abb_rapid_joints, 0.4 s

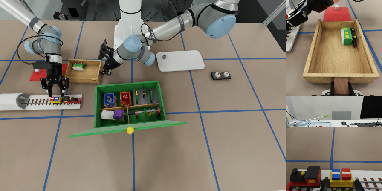R joints 19 -93 93 -33 43 73, 486 -428 45, 86 -2 -50, -2 -100 0, 60. L joints -18 -144 -62 -149 -110 5, 321 -185 37, -5 -64 -76, -100 7 0, 27. Camera 804 7 707, -41 7 -91, 6 100 5
T_ROB_R: MoveAbsJ [18.5,-93.3,93.4,-32.6,43.4,72.9], vmax, fine, tool0;
T_ROB_R: g_MoveTo 60.2;
T_ROB_L: MoveAbsJ [-18.1,-144.4,-61.9,-149.2,-109.9,4.9], vmax, fine, tool0;
T_ROB_L: g_MoveTo 27.2;

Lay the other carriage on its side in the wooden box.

T_ROB_R: MoveAbsJ [19.4,-92.5,92.1,-31.7,44.1,72.2], vmax, fine, tool0;
T_ROB_L: g_MoveTo 0.0;
